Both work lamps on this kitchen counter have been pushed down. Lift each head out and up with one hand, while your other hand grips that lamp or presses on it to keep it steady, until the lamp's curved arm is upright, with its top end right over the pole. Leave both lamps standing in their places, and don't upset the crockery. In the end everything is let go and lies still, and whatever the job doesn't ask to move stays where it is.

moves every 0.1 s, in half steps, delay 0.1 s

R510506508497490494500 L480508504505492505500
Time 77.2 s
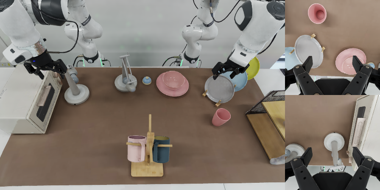C554 R405642371499600507400500495087e405588484 L602647380495600508401496488087e609588493

R519512515493478487500 L463514507512486510500
R538524529489460476500 L428528516522472518500
R556532546483448465500 L398538519529464525500
R568538567478442457500 L372548520534458528500
R573542582475440456500 L355552521536458528500
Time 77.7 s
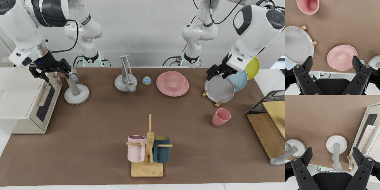C554 R411646372509600504403510476087e405587488 L593651383484597517404489475087e609589491

R577544595473440454500 L344556524536458528500
R585548604471442455500 L339560529536458528500
R592550609469446457500 L338564535536458528500
R597550612469448457500 L338566535533458526500
R602550617468450459500 L338568537531460525500
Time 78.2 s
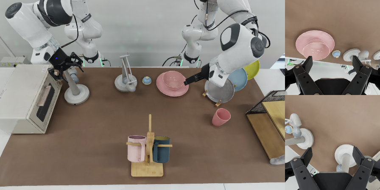C554 R428656387537593499427528438087e402586508 L562664388458585532418480446087e607591483

R602548619467452457500 L338568539531460525500
R605546625466452458500 L339568541532460527500
R606544629466452458500 L341570540532458527500
R609542632461450456500 L347570539533458526500
R611540634459450455500 L349570539536456528500
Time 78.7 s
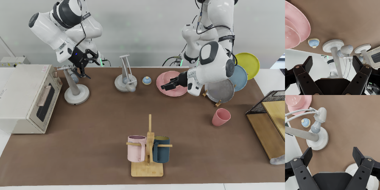C554 R447666407559581500459530414087e396588524 L532676394436568535437480425087e603592480

R606536629457448453500 L360566537538456527500
R601532623457448453500 L370562533538456529500
R587524604457452457500 L395550528536458528500
R573518584460454459500 L415540522535460526500
R554508557465464468500 L444526515528468519500
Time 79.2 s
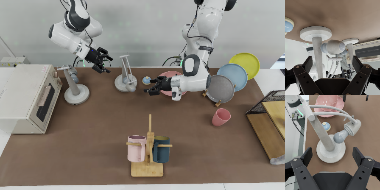C554 R464673426575566505494515401087e387592533 L510687400417548531460489409087e600594477

R538500538472472473500 L463516509521474514500
R524492520482486481500 L478506504512484508500
R516488509487494486500 L486500503505490503500
R511488504492498489500 L490498500500494502500
R509488504494500491500 L490498500
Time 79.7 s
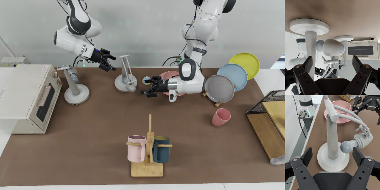C554 R469675432581558510511502401087e382592532 L504690401411538526471497404087e599595475

R509488504495502493500 L492498501
R509488504497502493500 L492498501
R509488504497502493500 L492498501
R509488504497502493500 L492498501
R509488504497502493500 L492498501
R509488504497502493500 L493500503
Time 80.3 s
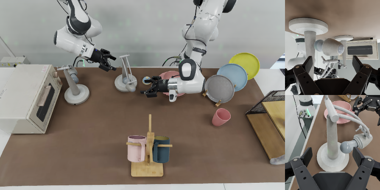C554 R469675431581558510511502401087e382593532 L504689401411537525472497404087e599595475

R507490505497500493500 L495500505
R503492506497500494500 L497498505
R501494504 L501498504
R498496502 L502496502
L504496501
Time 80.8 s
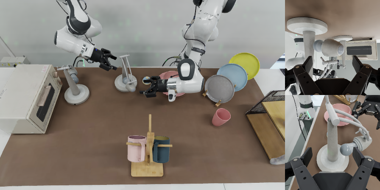C554 R470674432582556509511501401087e380593532 L503690401410537524473497404087e599595475

L502494502
L502494502
L502494502
L502494502
R523512502498502498478 L477506506
R544526504498502500478 L452518513
R560540507500500500479 L428528520
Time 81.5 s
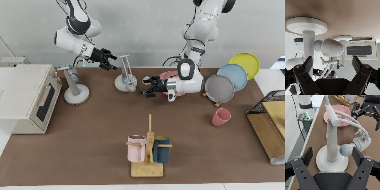C554 R471674432583555508509500400078e380593532 L502690401410537524473496404087e598595475

R569550509 L417538522
R560550503501498506500 L428538516
R550550497501498508500 L442536507
R533538490501498508500 L464524495
R520528488501498508500 L479514484
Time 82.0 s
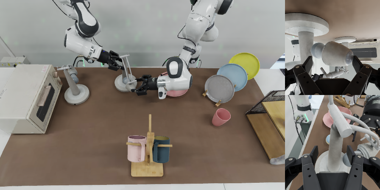C554 R481680435584553507509499400065e379592527 L490695407411539523474496404087e595596475

R512518486501498506500 L486506482
R510512486 L488504482
R512508486 L488504482
R510510486 L488504482
R510510486 L488504482
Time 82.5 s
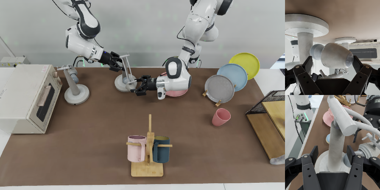C554 R481681435584554507509499400065e380591526 L489695407411539523474496404087e594597474

R510510486 L489504486
R510510486 L492506489
R510510486 L495504495
R510510486
R508510488
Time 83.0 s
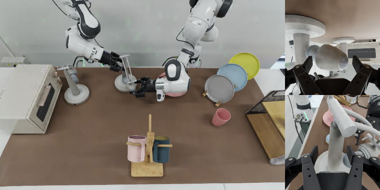C554 R482681434584554507509499400065e381591525 L488696405410538523474496404087e594598471

R504508491 L501496504
R501504494 L501496506
R497500496 L501498506
R496496499 L503498506
R496496501 L503498504
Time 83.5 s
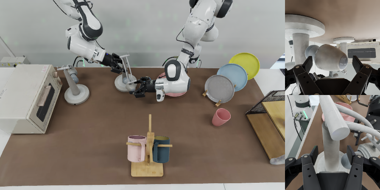C554 R483683433582556508510500400065e384589522 L488696405410538523474496404087e594598471

R494496503 L503498504
R494496503 L503498504
R494496503 L503498504
R494496503 L503498504
R494496503 L503498504
R494496503 L503498504
R494496503 L503498504
R497496505 L504500501
R497496507 L504500501
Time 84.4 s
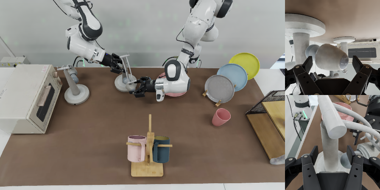C554 R483683432582556507509500400065e384589522 L487696405410537524473496404087e594598471

R499496506 L504500501
R500496508 L504500501
R500496508500498500460 L504500501500502500460
R500494508500498500460 L504498501500502500460
R499494506500498500460 L504500501500500498460
R499496506500498500460 L504500499500500498460
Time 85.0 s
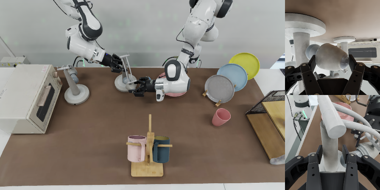C554 R483683433582556508510500400031e384589522 L487696405410537524473496404069e594598471

R496496503500500500469 L502500502500500498460
R496496503500500500468 L502500502500500498460
R496496503500500500468 L510488486489500494460
R496496503 L515474471476500490490
R496496503 L522446447456500482490
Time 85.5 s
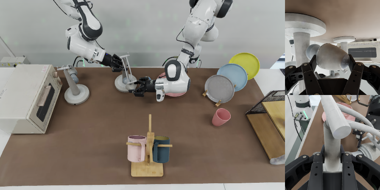C554 R483683433583556508510500400032e384589522 L487696405410537524473496404069e594598472

R496496503 L531420429438500473490
R499496504 L534400424425500469490
R499496506 L537386428421498468490
R499496506 L536378440421498470490
R501496506 L531374451423498470490
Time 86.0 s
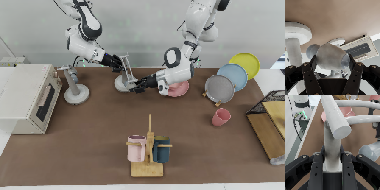C554 R482683432583556508509500400032e384589522 L491680392418557505468462413069e595593483

R501496506 L528370464423496470490
R501496508 L526366475423496472490
R501496508 L522364490423496472490
R503496507 L521362502423496472490
R504496509 L517364517423494472490
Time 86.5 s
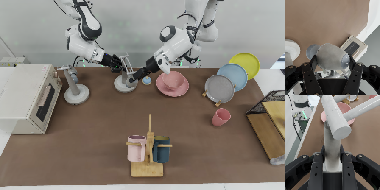C554 R482683432583556507509500400032e384589523 L492660387428566480459435436069e598588497

R504496509 L513364528425494471490
R504496509e505500507 L510368541426494473490
R506496509e505500507 L508372551426494473490
R506496509 L504378564426494475490
R506498509 L502382573426494475490
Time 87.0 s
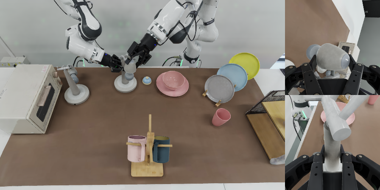C554 R482683432582556507509500400032e385589523 L489638392439561450446421470069e599587512

R507498507 L500390584424494474490
R507498507 L495394593424494474490
R507498507 L491404603422494474490
R507498507 L488412610422492474490
R507498507 L488426610424492476490
